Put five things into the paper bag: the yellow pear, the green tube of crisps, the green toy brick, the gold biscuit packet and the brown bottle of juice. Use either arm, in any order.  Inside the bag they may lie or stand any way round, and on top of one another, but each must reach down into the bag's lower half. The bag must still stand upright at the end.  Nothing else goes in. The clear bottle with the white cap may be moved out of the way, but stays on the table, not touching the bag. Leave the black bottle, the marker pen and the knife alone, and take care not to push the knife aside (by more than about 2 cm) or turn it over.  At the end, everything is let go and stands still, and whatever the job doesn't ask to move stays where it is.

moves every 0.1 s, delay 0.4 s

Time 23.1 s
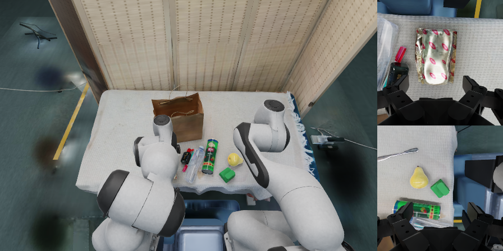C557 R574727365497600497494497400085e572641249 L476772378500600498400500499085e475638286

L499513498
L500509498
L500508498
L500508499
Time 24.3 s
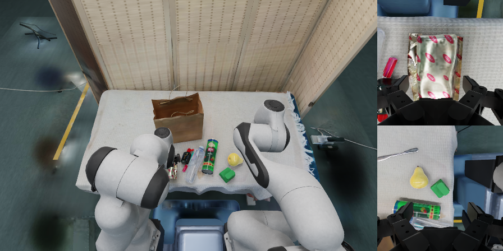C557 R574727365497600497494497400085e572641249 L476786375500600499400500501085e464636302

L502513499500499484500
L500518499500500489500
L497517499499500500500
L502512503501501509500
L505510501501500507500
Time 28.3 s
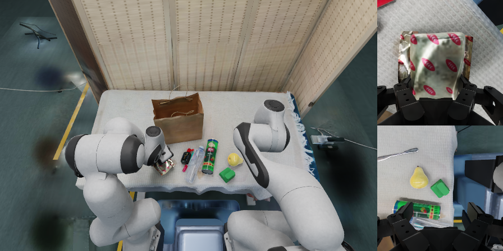C557 R574727365497600497494497400085e572641249 L464795382500600500426500433065e445640320

L501501500502500502519
L502500499505500504512
L504499496509500508500
L506498494511500511500
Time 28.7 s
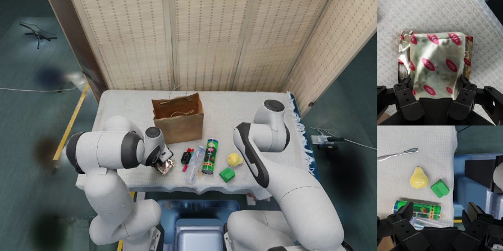C557 R574727365497600497494497400085e572641249 L464798383500600500429500430068e444642324

L507497495514500513500
L506498496516500514500
L506498495517500515500
L508497494519500516500
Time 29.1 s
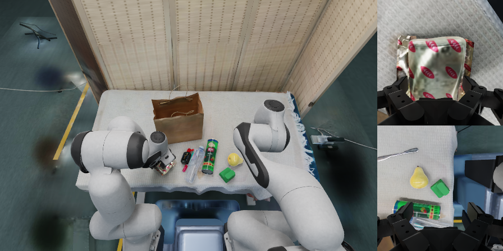C557 R574727365497600497494497400085e572641249 L465798382494600506429500430084e447642324

L507496498514500510500
L507497498511500508500
L499498499508499507500
L502498498510500509500
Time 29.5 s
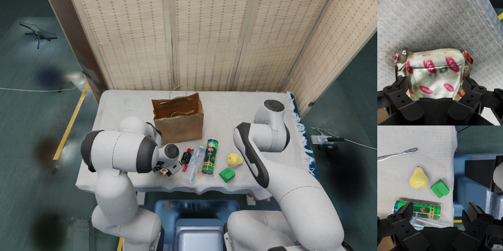C557 R574727365497600497494497400085e572641249 L467798378475594524429498430084e455641322

L509498495509500507500
L505498497509499508500
L502498499506499505500
L503499498505500504460
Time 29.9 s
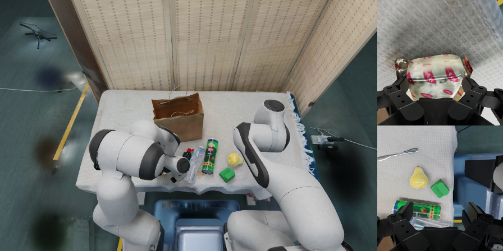C557 R574727365497600497494497400085e572641249 L469798377463585537428499430084e461641320

L502499499504500504460
L501498501503500503460
L503499500501499501460
L501500501500499499460
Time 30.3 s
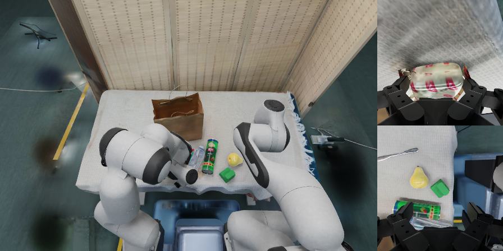C557 R574727365497600497494497400085e572641249 L471798375455577545428500430082e465642320

L501500501500500500460
L501500501500500500460
hold
hold
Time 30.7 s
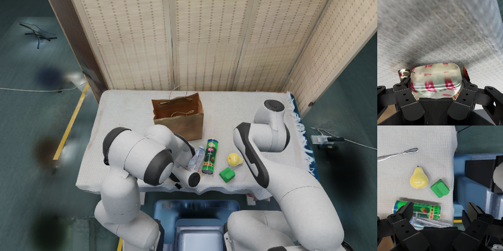C557 R574727365497600497494497400085e572641249 L472797374453574548429500430066e467642320

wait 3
L501492501
L500485501
L492480513498499501490
L484482524495499502490
